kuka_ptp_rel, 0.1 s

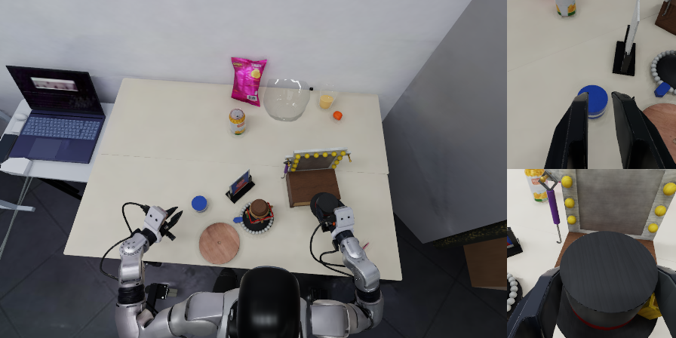R joints -9 -46 -26 -44 71 64 -12, 310 -184 185, 90 29 -33, 31 -95 1, 62. L joints 24 63 47 -18 -54 37 -47, 257 284 175, 77 -48 -42, -52 -85 0, 17. Camera 56 42 1001, 40 2 -92, 7 -100 1

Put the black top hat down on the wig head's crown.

R: PTP_REL {A1 -3.33, A2 0.75, A3 2.07, A4 -0.49, A5 5.67, A6 1.29, A7 -6.90}
R: GRIP(21.8)
L: GRIP(18.8)
